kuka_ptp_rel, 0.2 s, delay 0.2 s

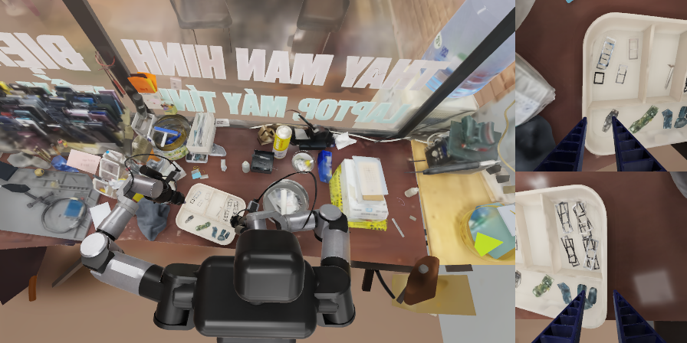R joints -61 -24 72 -120 -39 87 32, 243 74 89, 25 26 -93, -32 -89 -33, 33. L joints -32 79 -38 -92 94 68 90, 343 345 91, 6 -27 -96, -27 -93 25, 31. Camera 68 7 1322, 33 -1 -94, 2 -100 1

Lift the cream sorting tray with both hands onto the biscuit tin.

R: PTP_REL {A1 0.37, A2 -0.04, A3 0.42, A4 0.23, A5 0.48, A6 -0.44, A7 -0.07}
R: GRIP(32.0)
L: PTP_REL {A1 -0.32, A2 -1.38, A3 -0.17, A4 2.14, A5 -0.06, A6 0.51, A7 2.09}
L: GRIP(30.3)
